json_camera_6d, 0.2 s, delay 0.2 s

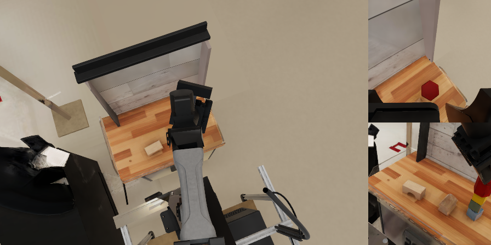R 20 -14 851, 17 -39 91, 97 24 -7, 59. Camera 975, 0 -27 -96
{"arm": {"position": [0.020, -0.014, 0.851], "rotation": [0.193, -0.890, -0.413, 0.967, 0.244, -0.073], "gripper": 0.059}}

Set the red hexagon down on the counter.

{"arm": {"position": [0.030, -0.035, 0.894], "rotation": [0.164, -0.889, -0.429, 0.977, 0.206, -0.053], "gripper": 0.059}}
